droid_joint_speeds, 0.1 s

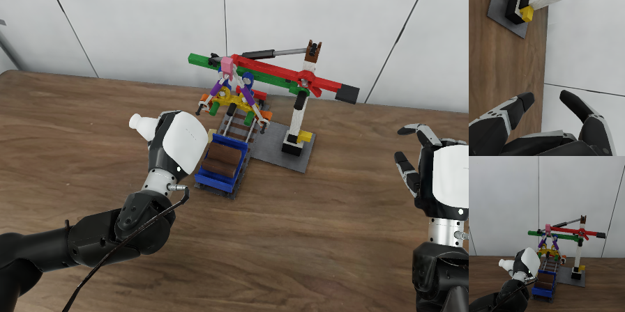R joints -12 -32 6 -6 -47 10 -9, 528 -302 188, 75 27 -60, 61 6 79, 30, tips -9 130 178, -6 181 173, -12 129 110, -34 125 105, -51 127 109. L joints -44 27 -60 -14 108 13 -66, 528 140 128, 41 59 -69, 79 -62 -6, 48, tips 55 122 171, 51 191 164, 41 132 105, 62 128 97, 78 128 96. Camera 170 -50 759, 46 6 -88, 12 -99 -1

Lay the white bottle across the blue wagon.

[0.00, 0.00, 0.00, 0.00, 0.00, 0.00, 0.00, 0.67, 0.000, 0.000, 0.000, 0.000, 0.000, 0.000, 0.000, 0.000, 0.000, 0.000, 0.000, 0.000, 0.000, 0.000, 0.000, -0.03, -0.62, 0.07, 0.34, 0.44, -0.15, -0.40, 1.00, 0.000, 0.000, 0.000, 0.000, 0.000, 0.000, 0.000, 0.000, 0.000, 0.000, 0.000, 0.000, 0.000, 0.000, 0.000]
